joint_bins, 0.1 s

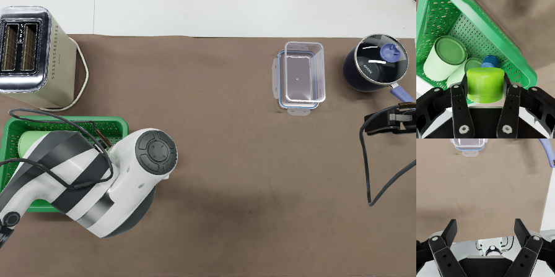R joints 1 1 7 -81 -5 81 12, 536 -340 399, 2 -10 -99, -5 -99 10, 87. L joints -33 4 -3 -110 25 95 7, 479 244 173, -3 50 -86, -73 -61 -32, 51. Camera 446 7 862, 16 -2 -99, 0 -100 2

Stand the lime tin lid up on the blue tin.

128 128 128 128 128 128 128 253 124 136 126 136 135 119 134 32
